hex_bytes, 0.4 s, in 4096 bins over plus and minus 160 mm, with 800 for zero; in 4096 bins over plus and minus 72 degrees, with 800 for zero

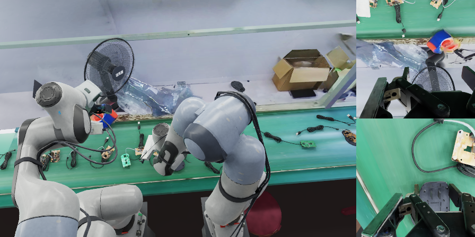R -90 1102 465, 0 100 -1, 21 1 98, 54. L -355 709 523, -4 88 47, -100 -1 -6, 88. Camera 1113, -2 82 56, 100 3 0

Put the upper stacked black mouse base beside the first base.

7F97FD804800800800D77800800800800800800000
